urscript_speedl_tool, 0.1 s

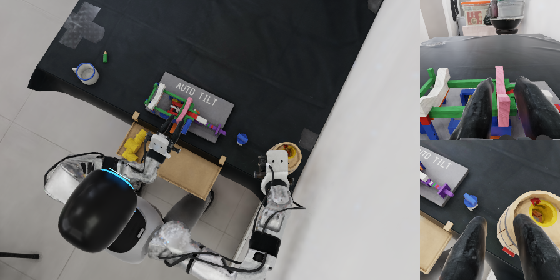R 158 1027 141, -1 70 71, 100 -2 4, 25. L -94 1106 266, 46 0 89, 89 1 -46, 21. Camera 1220, 0 98 19, 100 0 0

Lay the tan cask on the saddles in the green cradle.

speedl(in_tool([-0.009, 0.015, 0.000, -0.01, -0.07, 0.08]), a=5) # right
rq_move(170) # right
speedl(in_tool([0.000, 0.000, 0.000, 0.00, 0.00, 0.00]), a=5) # left
rq_move(189) # left
